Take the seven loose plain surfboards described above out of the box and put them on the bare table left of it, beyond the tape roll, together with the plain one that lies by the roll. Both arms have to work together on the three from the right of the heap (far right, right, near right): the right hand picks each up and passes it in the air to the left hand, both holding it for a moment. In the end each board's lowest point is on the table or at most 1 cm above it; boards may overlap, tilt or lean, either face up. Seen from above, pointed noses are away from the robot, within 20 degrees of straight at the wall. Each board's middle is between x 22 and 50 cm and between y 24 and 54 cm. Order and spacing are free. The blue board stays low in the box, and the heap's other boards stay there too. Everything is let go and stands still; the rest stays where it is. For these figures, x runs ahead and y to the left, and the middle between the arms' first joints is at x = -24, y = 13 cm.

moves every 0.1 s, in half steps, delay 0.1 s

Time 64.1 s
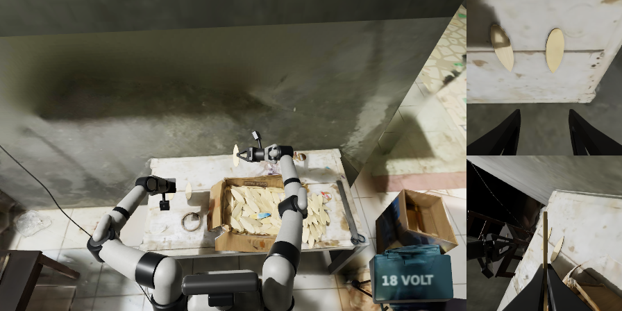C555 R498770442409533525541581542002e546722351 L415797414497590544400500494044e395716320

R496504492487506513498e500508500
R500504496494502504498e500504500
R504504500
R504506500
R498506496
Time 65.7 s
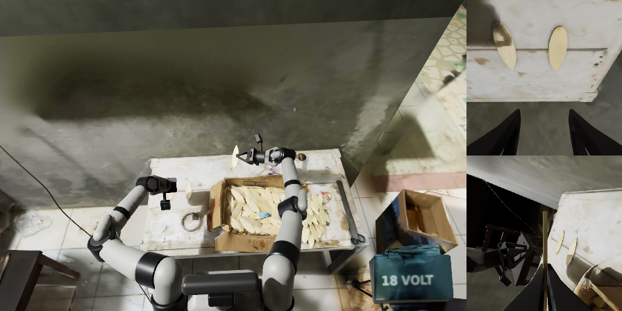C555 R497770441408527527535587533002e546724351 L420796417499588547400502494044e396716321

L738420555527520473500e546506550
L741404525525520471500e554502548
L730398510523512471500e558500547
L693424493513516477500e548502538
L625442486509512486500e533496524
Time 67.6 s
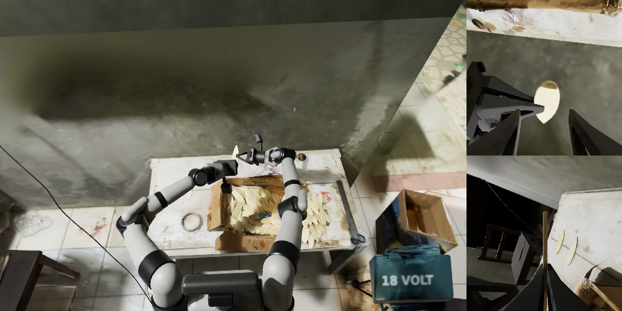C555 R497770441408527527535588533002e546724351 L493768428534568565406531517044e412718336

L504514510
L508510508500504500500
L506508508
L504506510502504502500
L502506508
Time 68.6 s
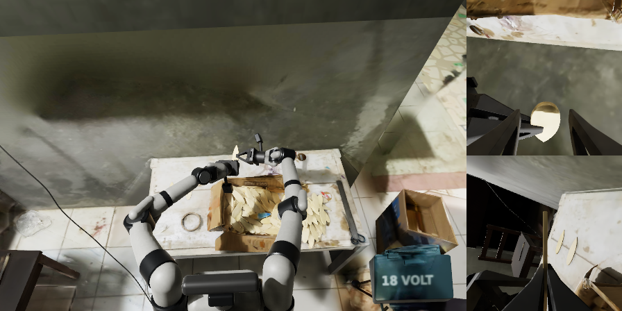C555 R497770441408527527535588533002e546724351 L495774431535568564406530519044e417721339

L502502510
L502502510502504500500
L502502510
L502504510
L502502510
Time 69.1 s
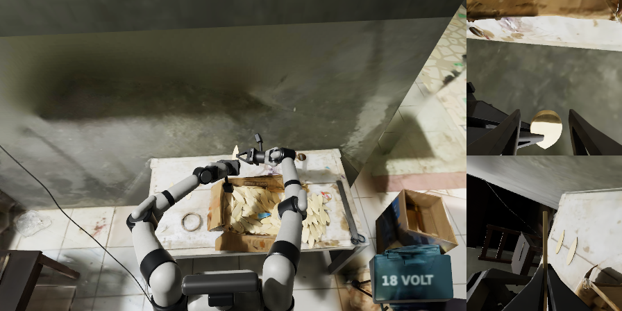C555 R497770441408527527535588533002e546724351 L496776432535568564407529521044e418722340

L500500508
L498496506
L498496504
L496496504
L496498504
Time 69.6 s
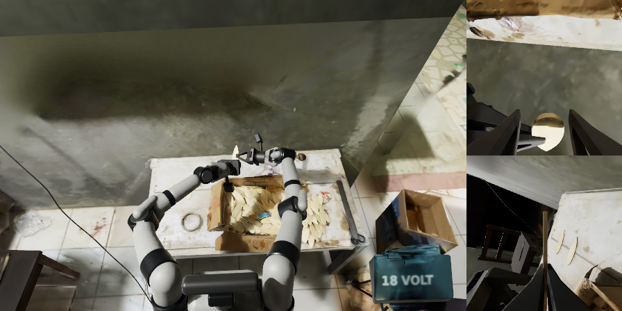C555 R497770441408527527535588533002e546724351 L497776433536568564407529521044e419722340

L496500504
hold
hold
hold
L500500500500502500495
L500500500500502500495
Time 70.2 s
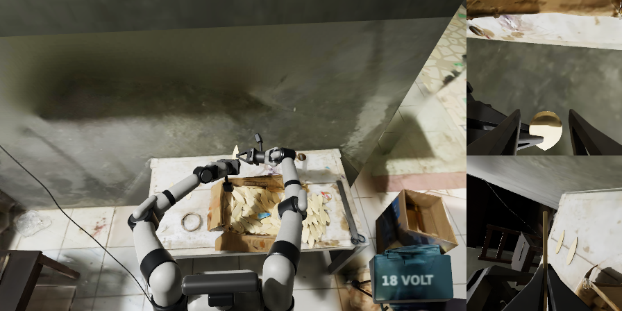C555 R497770441408527527535588533002e546724351 L496776433536568564407529522043e419722340

L500500500500500500494
L500498500500500500494
L500498500500500500494
L500498500500500500494
L500498500500500500494
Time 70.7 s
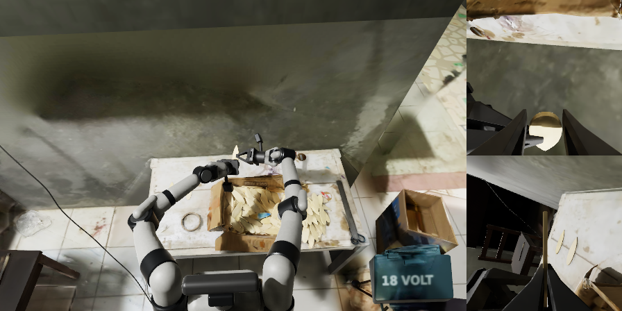C555 R497770441408527527535588533002e546724351 L496776433536568564407529522031e419722340

L502500500500500500494
L502500500500500500494
L502500500500500500494
L502500500500500500494
L502500500500500500495
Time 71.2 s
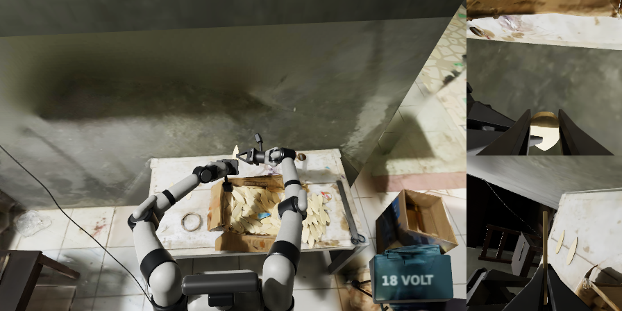C555 R497770441407527527535588533002e546724351 L496776433536568564407529522025e419722340

L502500498500500500507
hold
hold
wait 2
R500500500500500500540
R500500500500500500540
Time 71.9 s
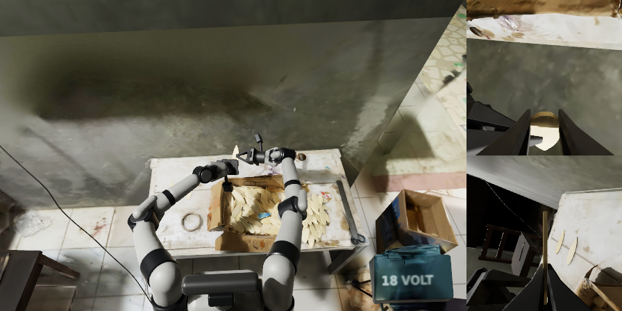C555 R497770441407527527535588533007e546724351 L496776433536568564407529522025e419722340

R500502500500500500531
R500500500500500500510
hold
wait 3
R508498498
R514496497
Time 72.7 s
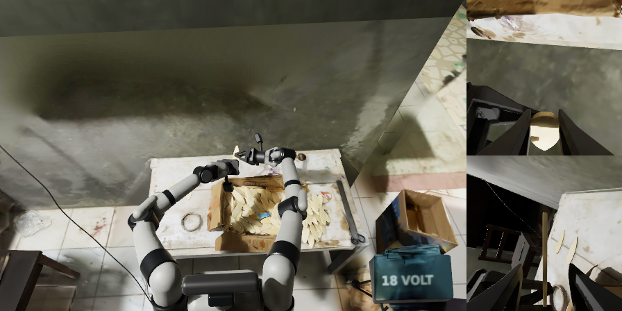C555 R497770441407527527535588533042e546724351 L496776433537568564407529522025e419722340

R518496495
R518494497
R516496497
R516496497
R512496499
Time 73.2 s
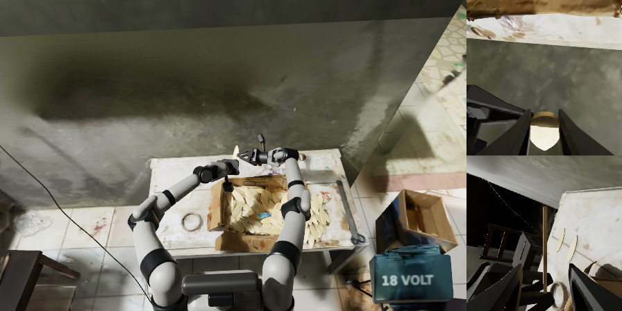C555 R500769440407527526535588533042e549724350 L496776433537568564407529522025e419722340

R512498499
R508498496
R510496496
R512496499
R512498499
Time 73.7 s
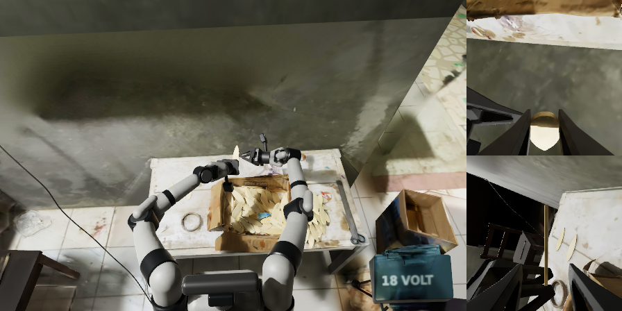C555 R503769440407527526535588533042e551723349 L496776433537568564407529522025e419722340

R510498496
R510498496
R510498498
R512498497
R512496497
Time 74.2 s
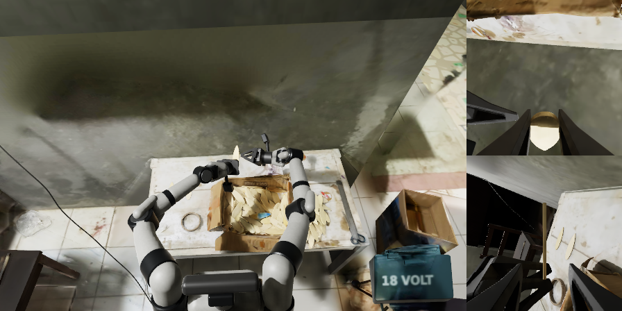C555 R505768439407527527535588533042e552723348 L496776433537568564407529522025e419722340

R510498498
R506500498
hold
hold
hold
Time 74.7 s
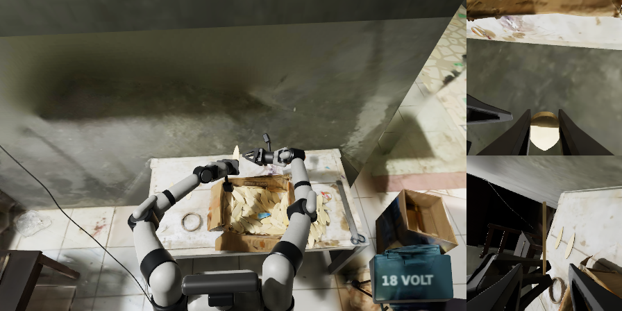C555 R506768439408527527535588533042e553723348 L496776433537568564407529522025e419723340

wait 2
L476512509500498502500e496504498
L409552530500492508500e484514491
L312608543495486516500e469528483
L220662529485478525500e455540472
L308614505485484517500e469528481
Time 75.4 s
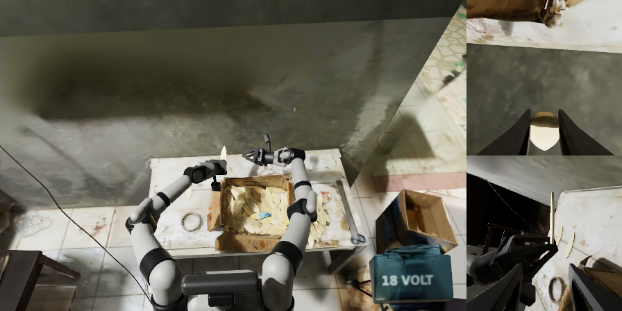C555 R506768439408527527535588533042e553723348 L473788439527571565404522516025e416726338

L303620471481488517500e471528479
L269634439475492519500e469532475
L298608447479486519500e473522477
L302614409473484519500e471522473
L350588407473492511500e481520481
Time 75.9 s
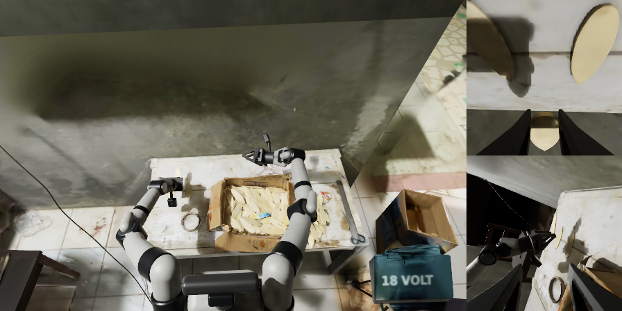C555 R506768439408527527535588533042e553723348 L418819430505584554400505501025e407733332

L356570415477490511500e483516483
L418538448486494507500e489508487
L495510488
L518496505
L508500500
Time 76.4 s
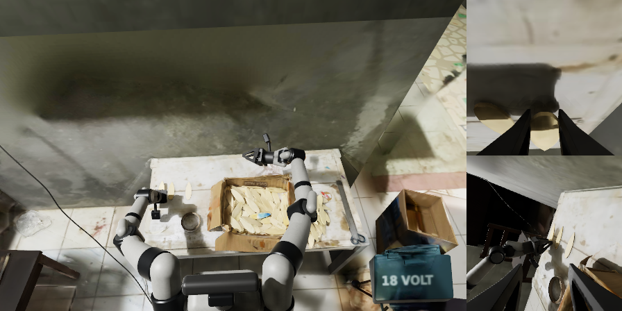C555 R506768439408527527535588533042e553723348 L398830417497590544400499496025e405735329

hold
L502500498
L498500498
hold
hold
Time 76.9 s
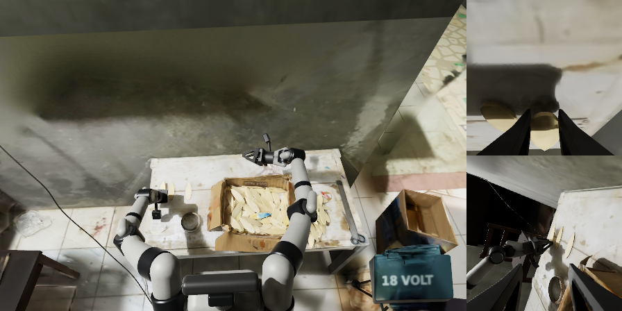C555 R506768439408527527535588533042e553723348 L399830417498590543400500497025e405735329

hold
L500500500500500500520
L500500500500500500520
L500500500502500500512
hold
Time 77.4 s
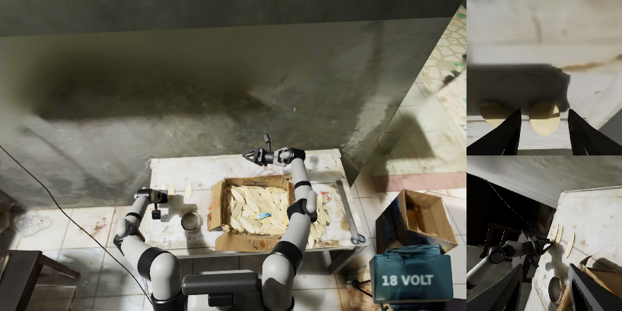C555 R506768439408527527535588533042e553723348 L398830417498590543400500497043e405735329

hold
hold
L504470500
L504440498
L514412493
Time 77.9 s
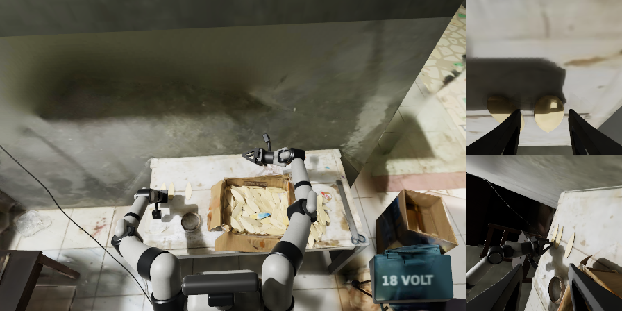C555 R506768439408527527535588533042e553723348 L400827417499590544400501498043e403733328

L527400487
L541402480
L541404478
L539406478
L541406478
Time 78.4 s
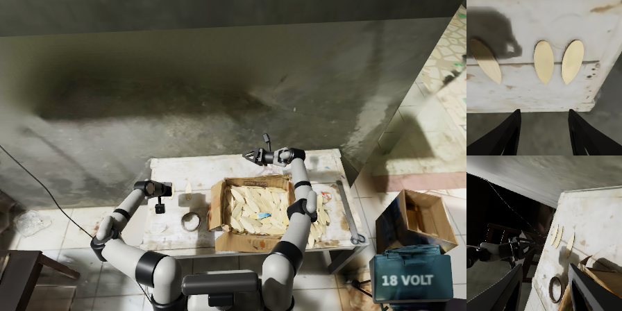C555 R506768439408527527535588533042e553723348 L410803414499589545400500497043e395717320

L545406476
L545406476
L545404478
L545406478
L541418480
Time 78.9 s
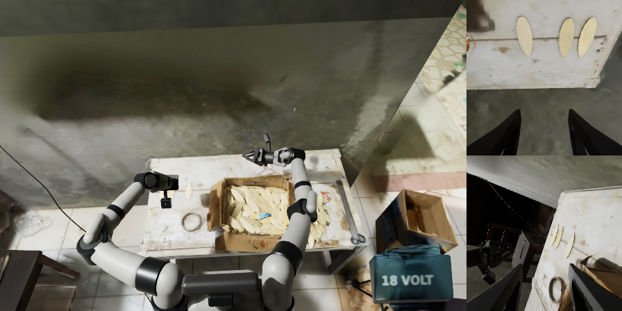C555 R506768439408527527535588533042e553723348 L423778409499589545400500497043e394703314

L535432482
L517468487
L502494490
L494508492
L496508492
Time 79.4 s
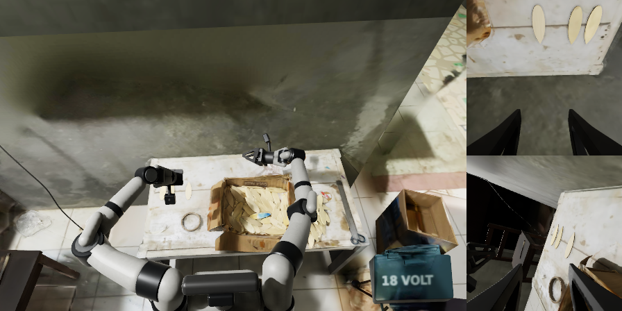C555 R506768439408527527535588533042e553723348 L429766408499589546400500497043e394697312

L498508492
L498508492
L498506496
L500504498
hold
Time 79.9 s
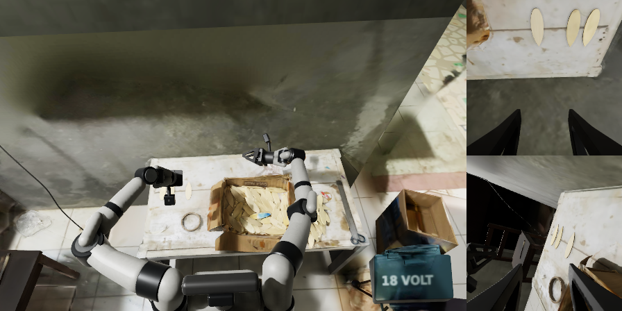C555 R506768439408527527535588533042e553723348 L429767407498589545400499497043e395697312

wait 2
L510506502498498496500e502504506
L536520510498496490500e507512518
L571538521499494484500e516524537
L605558529497490476500e528536553
L633572530495486470500e537546564
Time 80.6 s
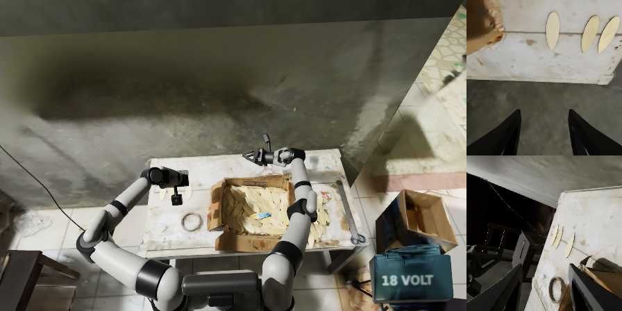C555 R506768439408527527535588533042e553723348 L438772409504590543401508493043e397701317

L651582523493484468500e547554570
L666586514489480467500e559562571
L670588502485476469500e569564569
L667588488483474473500e577564564
L659586473481474479500e582562554
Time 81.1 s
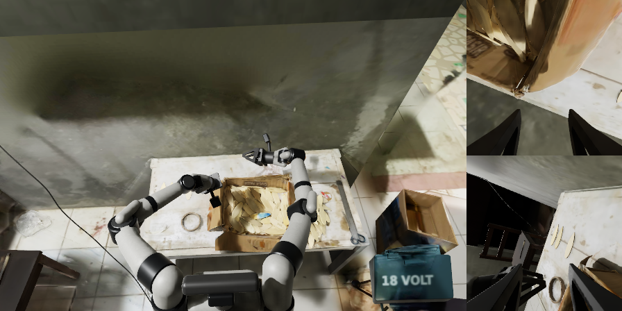C555 R506768439408527527535588533042e553723348 L476793412521590538410533472043e410714333

L648578465481476485500e584558546
L632566460482476489500e582550536
L612556455484478491500e575542525
L590544458486482495500e563532517
L565530469490486498500e549522512
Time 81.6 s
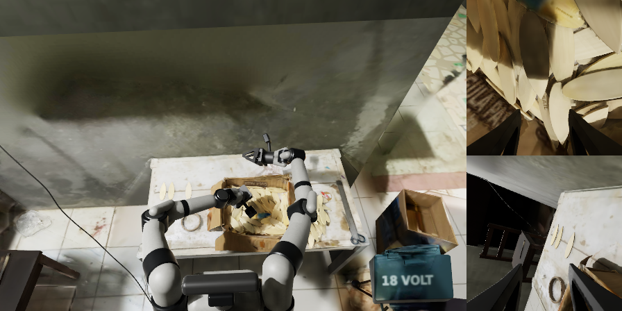C555 R506768439408527527535588533042e553723348 L508812402524593528422536448043e428726342

L539514484496492498500e530512505
L514504497e512504503
L498500508
L496500510
L498500508
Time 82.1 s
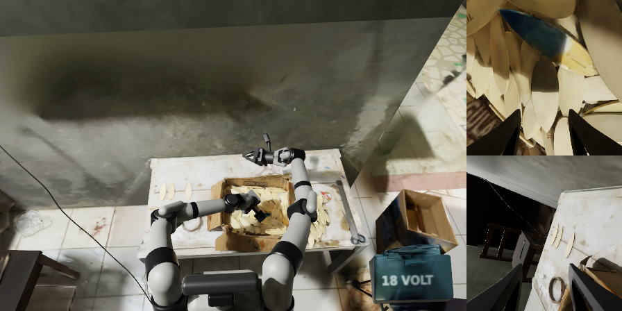C555 R506768439408527527535588533042e553723348 L516815398524594525425534444043e434729344

L498500508
L496500508
L498498506
hold
hold
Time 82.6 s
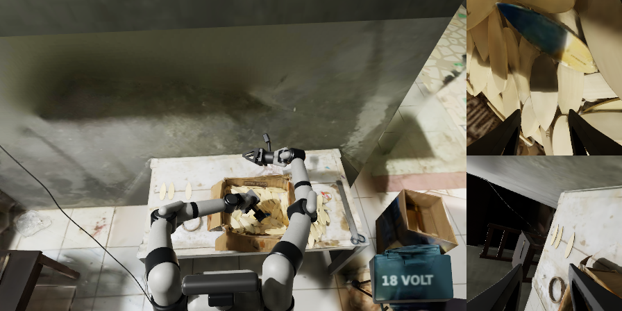C555 R506768439408527527535588533042e553723348 L515815399524594525425534443043e434729344

L502504504
L504510504500498500500
L508514502
L510510500
L508508500
L508508502
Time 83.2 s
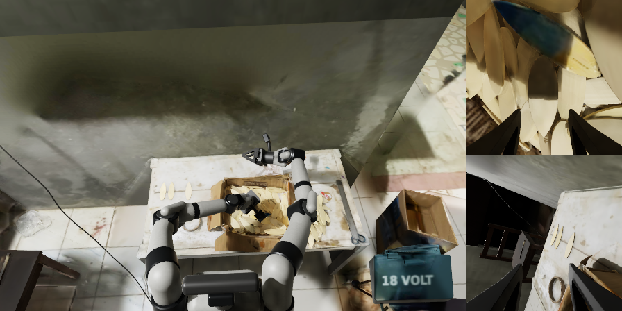C555 R506768439408527527535588533042e553723348 L515818399523594525426534442043e436731344

L508508502500500500500
L508506502
L508506502
L506506502500500498500
L508506502
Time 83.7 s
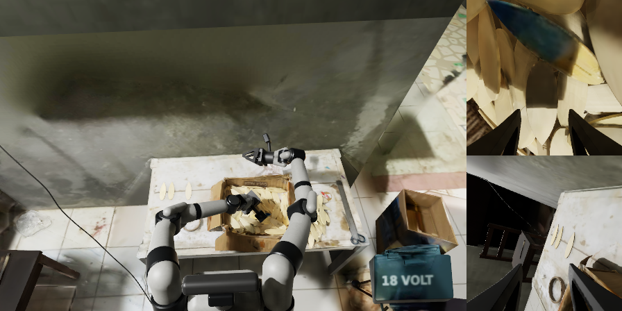C555 R506768439408527527535588533042e553723348 L516820399523594525427533441043e437733344

L508506502
L510504504
L510504504
L510502504
L510498504
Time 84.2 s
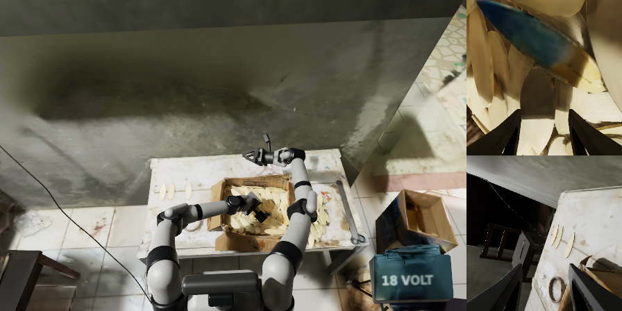C555 R506768439408527527535588533042e553723348 L516823399523594524427533440043e438734344

L508494504
L506494504
L506494504
L506494504
L504496502
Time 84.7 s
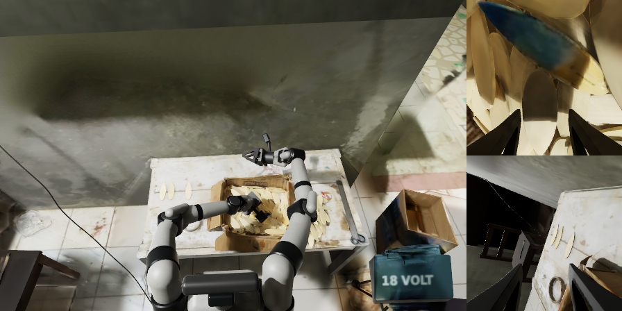C555 R506768439408527527535588533042e553723348 L517823400523594524427533440043e439735344

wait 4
L502502500
L502504502
L502506502
L500508504
L500508504
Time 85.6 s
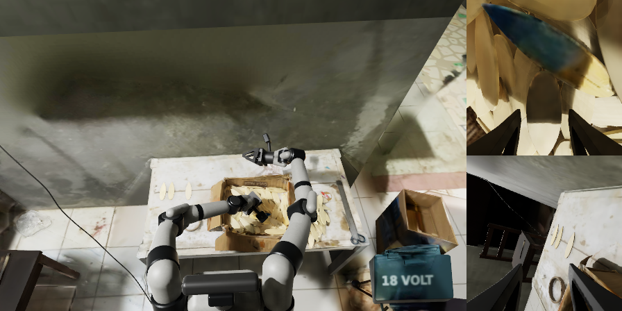C555 R506768439408527527535588533042e553723348 L518823400524594525427534441043e439735344

L500508504
L500508504
L500508502
L500500500
L500500500
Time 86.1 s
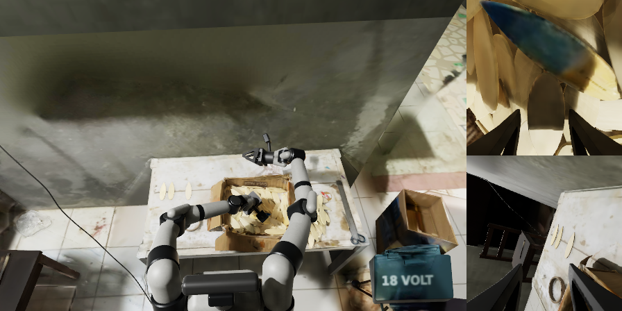C555 R506768439408527527535588533042e553723348 L518824401524594525427534441044e440736344

hold
hold
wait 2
L498502500500500500495
L498504500500500500495
L498504500500500500494
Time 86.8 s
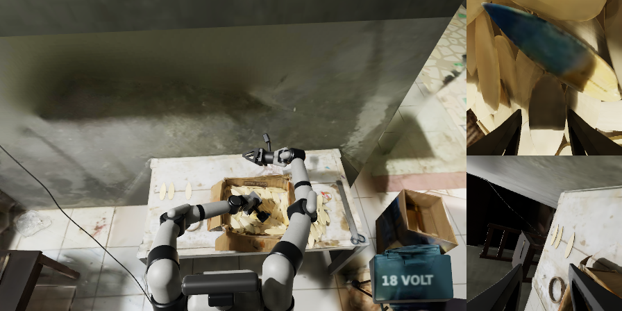C555 R506768439408527527535588533042e553723348 L518824401524594525427534441040e440736344

L498502502500500500494
L500502502500500500494
L500500500500500500494
L502500500500500500494
L502500500500500500494
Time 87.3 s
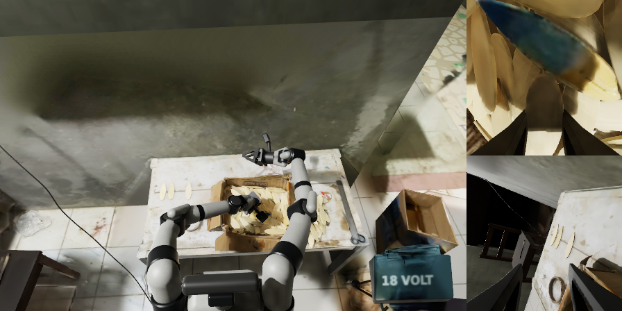C555 R506768439408527527535588533042e553723348 L518825401524594525427534441029e440736344

L502500500500500500494
L502500500500500500495
L500492498500500500495
L498484496500500500507
L496474492
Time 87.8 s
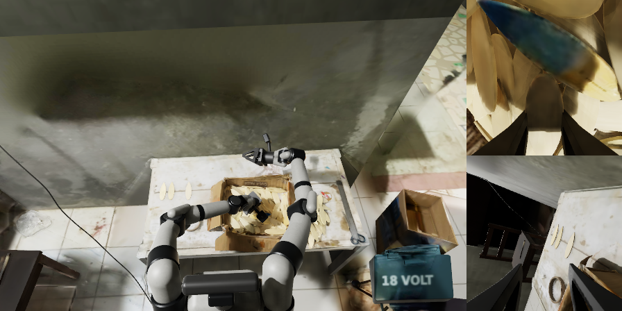C555 R506768439408527527535588533042e553723348 L518824401524594525427534441029e440736344

L490470496
L482460497
L478452497
L464440496498504506500
L448434498496508508500
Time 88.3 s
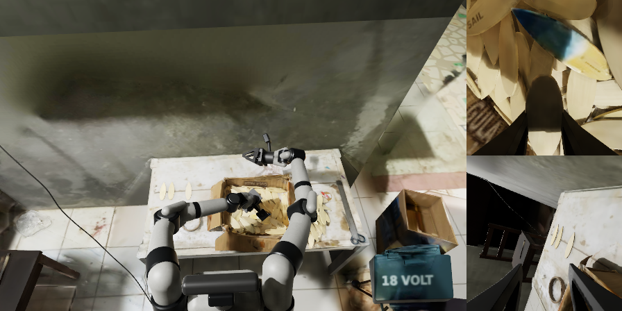C555 R506768439408527527535588533042e553723348 L518814399525593525426535443029e435729344

L422426500495516512500
L408422500495520514500
L400420499495520516500
L402420498495520516500
L404420496495522516500
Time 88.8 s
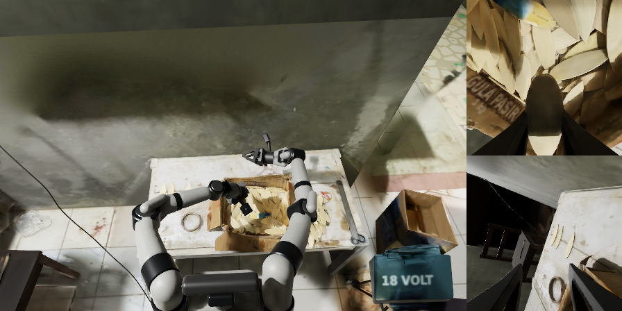C555 R506768439408527527535588533042e553723348 L499795398520596518414526456029e423713340

L404418496495522516500
L414428496495518514500
L428438497495514512500
L458466496498506508500
L480488501
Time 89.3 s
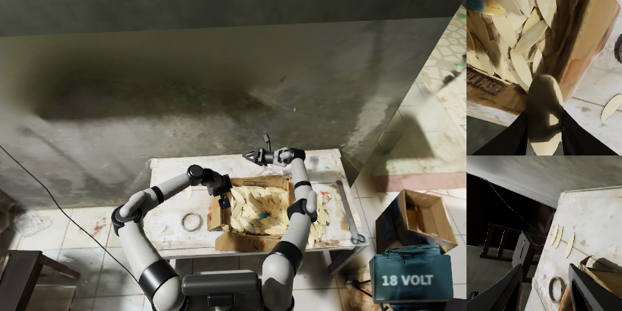C555 R506768439408527527535588533042e553723348 L481779397512599512405515472029e415700333

L492500498
L496502496
L496502498
L496502498
L496502498
hold
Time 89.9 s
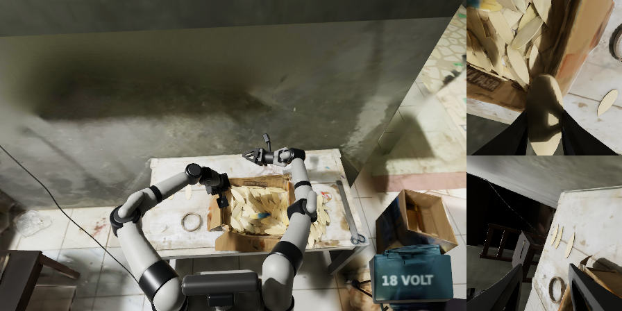C555 R506768439408527527535588533042e553723348 L480777397511599512405514472029e414699332

hold
L496502504e498502500
L487508515504502498500e498508502
L474520535510504498500e496516504
L462528552514504497500e494526506
L449538560516506499500e494532508
L437552557516508501500e492538508
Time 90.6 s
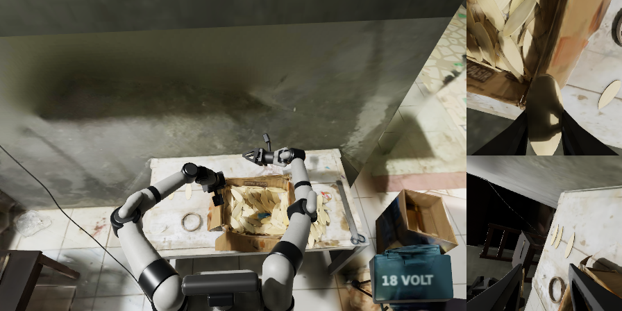C555 R506768439408527527535588533042e553723348 L474782404512598518405516474029e413702333

L426564551514510501500e492544508
L416576540510510502500e492548506
L403586528504510506500e494550506
L397594509500512508500e494552504
L396598491496512508500e494552502
